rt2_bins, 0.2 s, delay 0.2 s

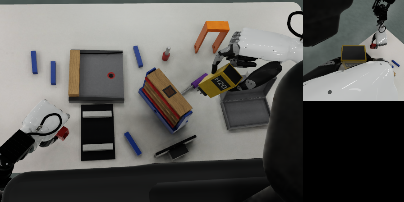R 277 -56 354, -45 66 -61, 67 70 27, 38, tips -36 115 223, -30 170 204, -40 120 159, -60 125 150, -80 130 142. L 270 296 58, 4 -25 -97, 87 -46 15, 28, tips 36 122 223, 32 167 207, 41 123 159, 61 128 151, 82 134 144. Camera 5 181 879, 39 -16 -91, -6 -99 14

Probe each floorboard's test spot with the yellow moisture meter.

0 128 128 128 128 128 128 255 128 128 128 128 128 128 128 128 128 128 128 128 128 128 128 128 128 127 128 128 128 255 128 128 128 128 128 128 128 128 128 128 128 128 128 128 128
